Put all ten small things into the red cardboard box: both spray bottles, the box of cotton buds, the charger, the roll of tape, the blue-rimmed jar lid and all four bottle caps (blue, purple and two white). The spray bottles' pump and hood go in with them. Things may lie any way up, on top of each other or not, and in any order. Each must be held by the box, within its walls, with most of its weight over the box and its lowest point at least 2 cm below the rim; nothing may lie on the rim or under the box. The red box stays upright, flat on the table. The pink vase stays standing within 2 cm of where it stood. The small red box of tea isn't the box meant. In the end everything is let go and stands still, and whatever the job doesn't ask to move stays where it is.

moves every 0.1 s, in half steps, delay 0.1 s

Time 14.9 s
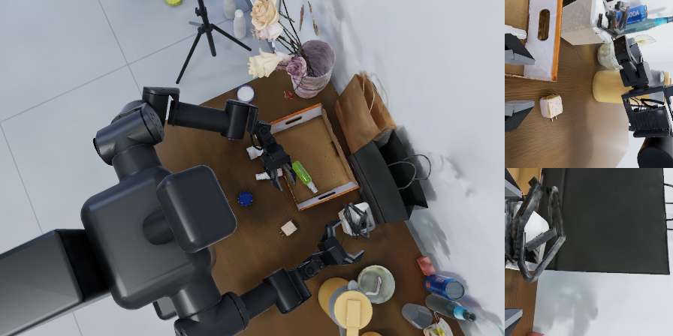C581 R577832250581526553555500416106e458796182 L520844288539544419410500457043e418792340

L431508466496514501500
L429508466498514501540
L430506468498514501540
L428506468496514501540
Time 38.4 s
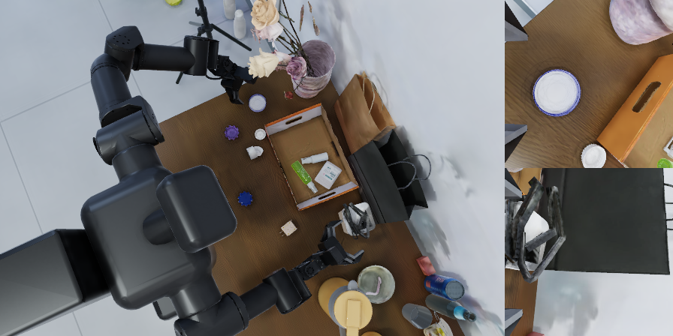C581 R577832250581526553555500416106e458796182 L488865380545587479459500409091e401763367

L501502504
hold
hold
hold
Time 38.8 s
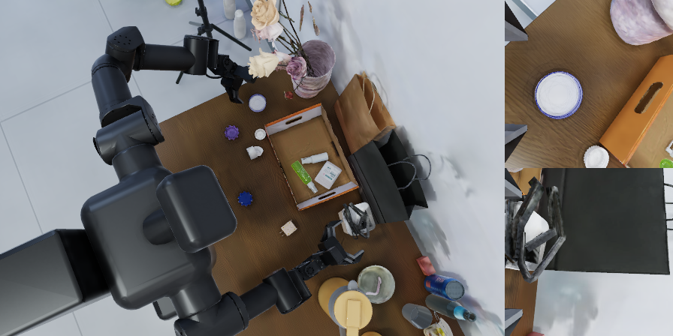C581 R577832250581526553555500416106e458796182 L488866381546586479458500409091e402763367

hold
L515502486
L531502474
L545502461
L550504461
L542510465
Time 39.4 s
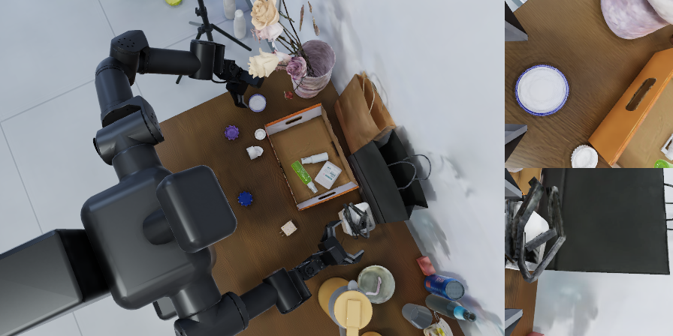C581 R577832250581526553555500416106e458796182 L494867376545587479458499409091e404766366

L533514473
L517516486
L506514495
L501508502502500501460
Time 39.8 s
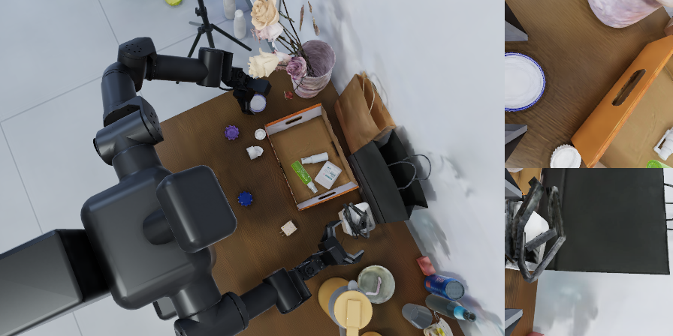C581 R577832250581526553555500416106e458796182 L499870371545586478458499409091e407770364

L502502501500500500460
L502500501500500500460
L499500502500500500460
L500500500500500500460
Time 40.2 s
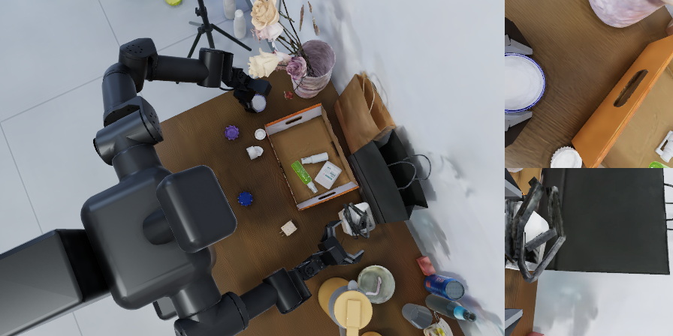C581 R577832250581526553555500416106e458796182 L499870371545587479458500409066e408771363

L500500500500500500460
L500484500
L500468500
L501446502
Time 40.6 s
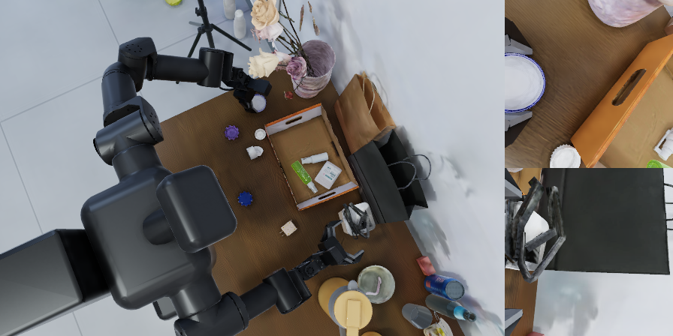C581 R577832250581526553555500416106e458796182 L499869371545587478458499409066e407770364

L499432504
L499454504
L499486504
hold
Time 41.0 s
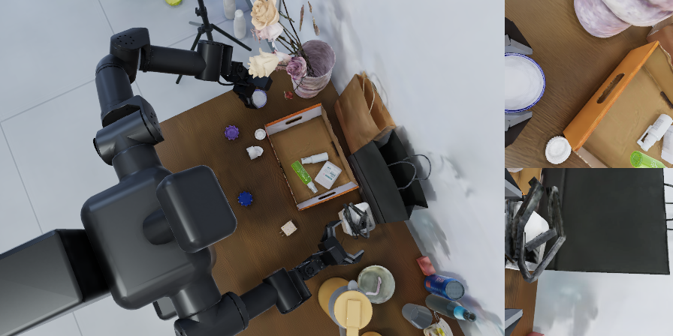C581 R577832250581526553555500416106e458796182 L499859371545586479458500409066e404764367

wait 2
L491490476500498500490
L485480454500494500490
L481472440500486500490
L479470437499478502490
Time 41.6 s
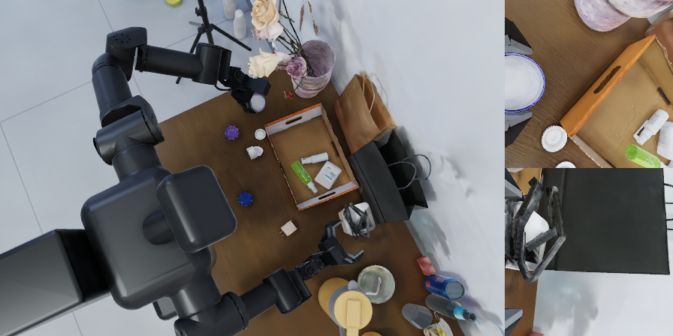C581 R577832250581526553555500416106e458796182 L498856366547586481462500407066e401762368

L478472435499474502490
L480472435500472500490
L483472432498472499490
L489472432498470499490
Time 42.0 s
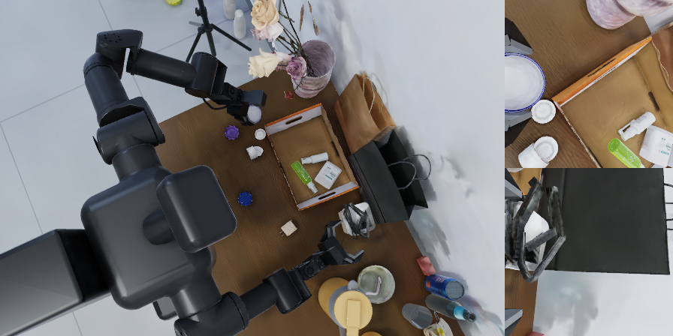C581 R577832250581526553555500416106e458796182 L494850353549587492482500402066e396761366

L498474430498470499490e480552456
L505474428498470499490e484568443
L519474431497468497490
L531476434497468497490
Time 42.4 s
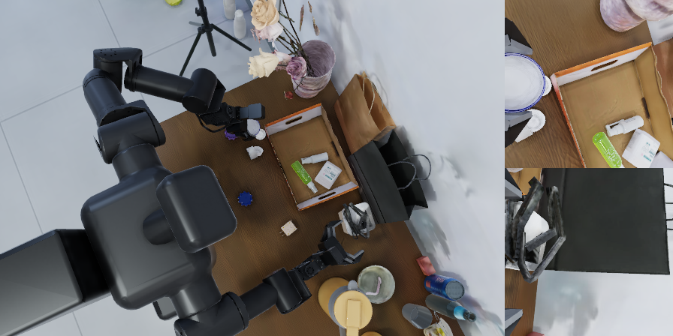C581 R577832250581526553555500416106e458796182 L494845340549587504506501400066e393771357

L548484444499468498490
L565486453499468498490
L573494466497470497490
L578500478497472497490
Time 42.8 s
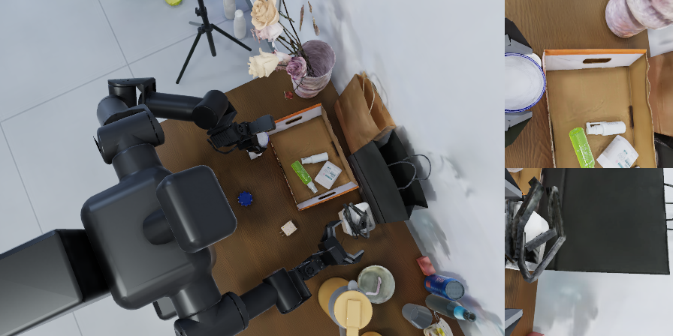C581 R577832250581526553555500416106e458796182 L502843331547587516529501404066e400786343

L577506488497478497490
L578506492497486497490
L574516506501492498490
L571522507
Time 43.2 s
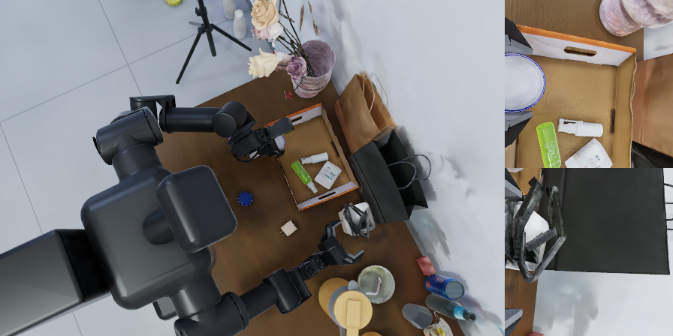C581 R577832250581526553555500416106e458796182 L516846329545587521542500409066e413794334

L558538509
L548548513
L533558514
L526562512
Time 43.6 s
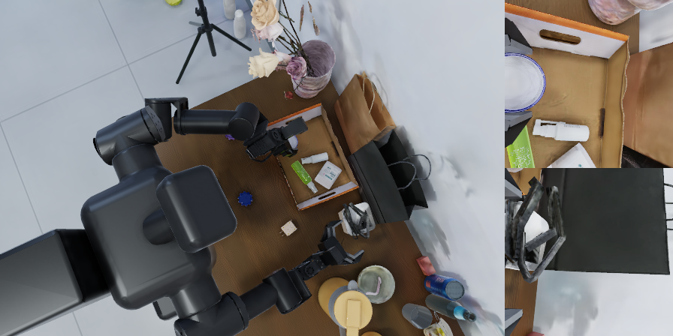C581 R577832250581526553555500416106e458796182 L527855331545587521543500410066e423795333

L519562512
L517560512
L516544509
L511530505
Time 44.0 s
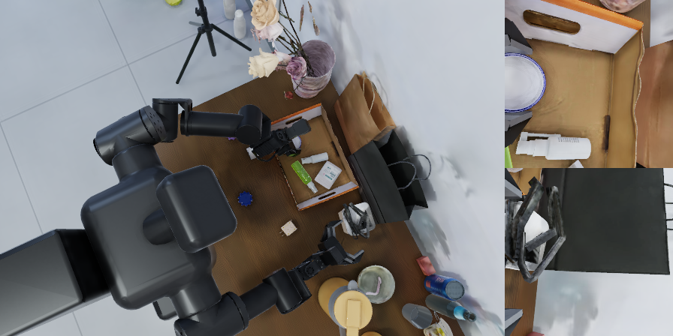C581 R577832250581526553555500416106e458796182 L531867333545587521543500410066e427795333

L508512502500500500514
L504502501500500500513
L504500501500500500511
hold
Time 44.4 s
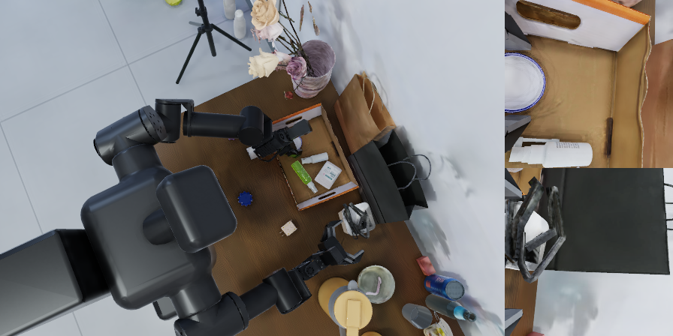C581 R577832250581526553555500416106e458796182 L532870334545587521543500410076e429795332

L494478498
L487456496
L471434498
L460424494
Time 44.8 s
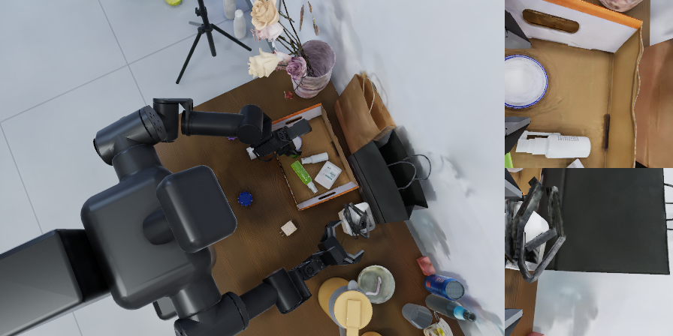C581 R577832250581526553555500416106e458796182 L530864333545587521542500409077e427795333

L454432492501498498500
L452446492
L445462489500498500491
L443470489500496500491
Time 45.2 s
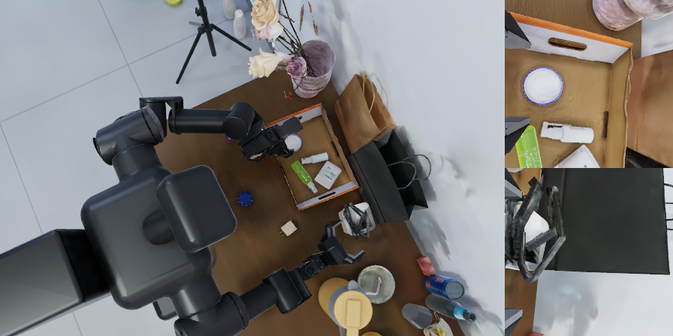C581 R577832250581526553555500416106e458796182 L521850331545586522543500410076e417795334

L437486487499498502494
L435496487
L435508488500498500500
L435516487
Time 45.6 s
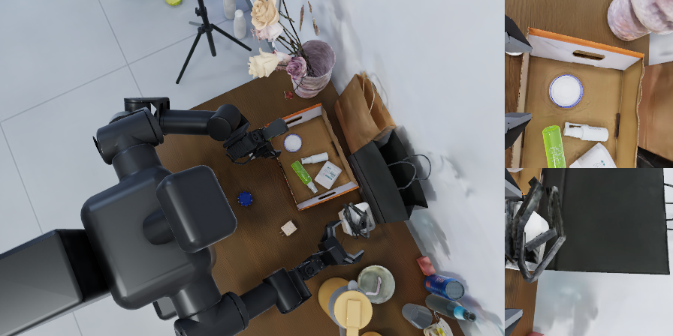C581 R577832250581526553555500416106e458796182 L510847328545586522544500410069e406793333

L440526486499498502500
L453528490
L463526491
L477514493e481496488
